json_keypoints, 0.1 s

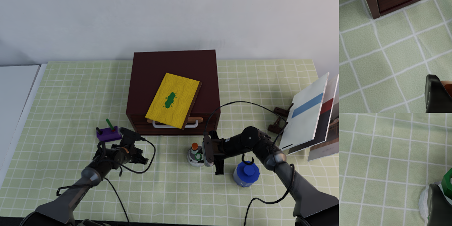R 256 -40 161, -1 63 -77, 99 13 10, 24. L 291 202 90, 42 -18 -89, -37 -93 1, 21. Camera 3 -11 945, 47 10 -88, 7 -99 -8
{"right": {"points": [256.7, -115.9, 254.2, 234.1, -42.9, 159.2, 277.2, -37.0, 163.4]}, "left": {"points": [240.7, 224.3, 196.4, 283.4, 183.1, 90.0, 299.0, 221.5, 89.5]}}

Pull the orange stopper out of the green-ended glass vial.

{"right": {"points": [257.1, -115.9, 257.0, 247.4, -41.1, 163.2, 267.1, -38.5, 165.3]}, "left": {"points": [245.4, 239.4, 175.9, 291.6, 215.3, 67.4, 297.1, 234.9, 67.2]}}
